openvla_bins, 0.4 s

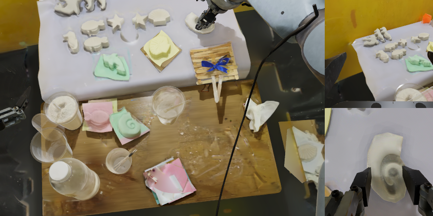R 115 -256 985, -27 15 95, 54 -80 28, 41. L -332 -59 704, 25 -78 57, 96 25 -8, 101. Camera 910, -1 -34 -94

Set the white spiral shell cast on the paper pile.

127 121 105 130 127 128 51 128 128 128 128 128 128 255
